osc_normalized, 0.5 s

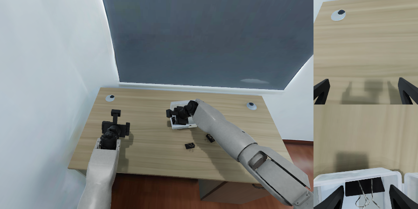R 702 -53 31, 24 40 -88, 96 5 29, 58. L 607 272 125, 80 6 -60, -2 -99 -13, 89. Base. Camera 158 62 841, 63 0 -77, 0 -100 0

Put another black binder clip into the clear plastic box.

[-0.031, 0.029, 0.063, -0.005, 0.007, 0.006, -0.25, 0.000, 0.000, 0.000, 0.000, 0.000, 0.000, -0.98, 0.000, 0.000, 0.000]
